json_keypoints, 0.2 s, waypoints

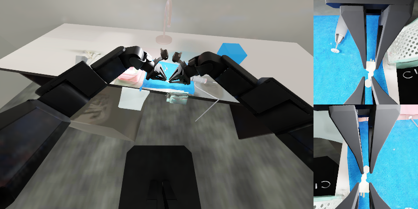R 561 -51 40, 12 72 -68, 99 -17 0, 13. L 570 -16 44, -8 -76 -65, -100 10 1, 8. Base. Camera 219 25 376, 50 0 -86, 0 -100 0
{"right": {"points": [546.9, -137.8, 122.2, 545.1, -48.6, 40.3, 577.5, -54.0, 40.3]}, "left": {"points": [579.4, 74.7, 122.6, 556.1, -14.6, 44.6, 584.0, -17.3, 44.4]}, "base": [0.0, 0.0, 0.000]}

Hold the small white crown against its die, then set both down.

{"right": {"points": [546.8, -138.0, 121.9, 547.3, -49.2, 40.0, 575.2, -53.9, 40.0]}, "left": {"points": [576.2, 72.8, 120.7, 554.3, -16.5, 42.8, 578.2, -19.0, 42.7]}, "base": [-0.2, 0.2, 0.000]}
